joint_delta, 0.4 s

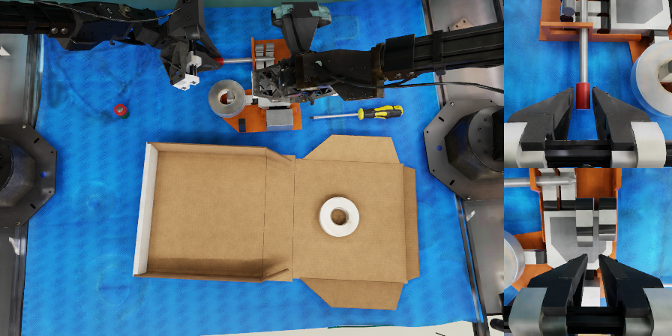R joints -10 12 21 -21 54 92, 131 -96 63, 31 2 -95, -1 -100 -3, 10. L joints 38 19 31 -85 27 112, 214 46 30, -1 -71 -70, -100 -1 2, 13. Camera -170 -7 771, 20 -1 -98, -6 -100 0

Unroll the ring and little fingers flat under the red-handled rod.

R504516512492487511499 L500500500500500501487
